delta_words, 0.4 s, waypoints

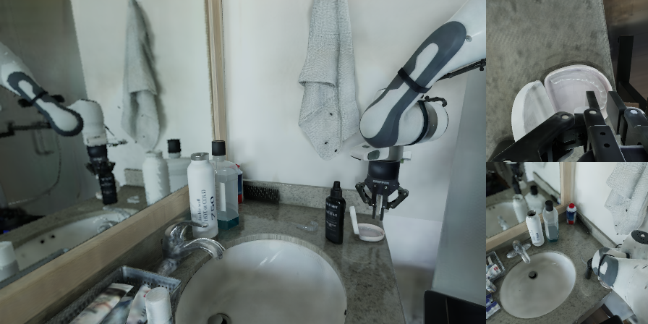R 374 340 678, 0 100 0, 82 0 -58, 15. Camera 402, -1 25 97, 100 3 0

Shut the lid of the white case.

R right 2 up 25 near 11 cw 21 tipleft 4 open 45
